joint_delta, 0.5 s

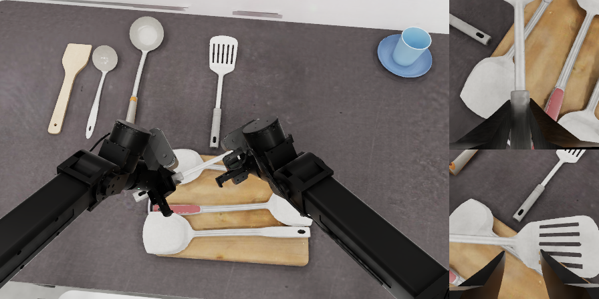R joints 39 101 77 -26 1 0, 373 -15 126, 50 38 -78, 60 -80 0, 38. L joints -23 86 59 -34 17 32, 313 122 98, 30 -45 -84, -85 -53 -2, 19. Camera 35 1 854, 43 2 -90, 9 -100 2

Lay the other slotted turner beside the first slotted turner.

R432395382476299245501 L520596571571381296481
